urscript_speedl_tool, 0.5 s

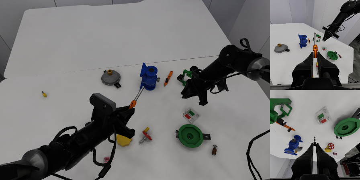R 187 564 406, -40 91 9, 6 12 -99, 6. L -18 500 299, 63 35 70, 77 -16 -61, 9. Camera 688, 0 80 60, 100 0 0

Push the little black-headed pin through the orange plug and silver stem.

speedl(in_tool([-0.106, 0.009, -0.030, 0.08, -0.27, -0.12]), a=5) # right
rq_move(255) # right
speedl(in_tool([0.000, 0.000, 0.000, 0.00, 0.00, 0.00]), a=5) # left
rq_move(255) # left
